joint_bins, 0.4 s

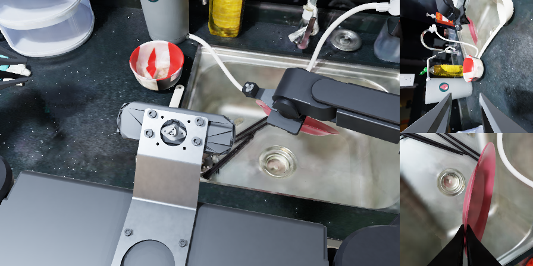R joints -71 39 94 -107 -51 -2 81, 426 -159 19, 31 -14 -94, 90 -29 34, 3. L joints 68 -98 -85 109 -10 -5 51, 310 356 196, 40 -85 -35, -35 21 -91, 35. Camera -49 -48 660, 53 11 -84, 20 -98 0

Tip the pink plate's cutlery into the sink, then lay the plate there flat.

127 117 147 125 138 53 145 0 128 128 128 128 128 128 128 91
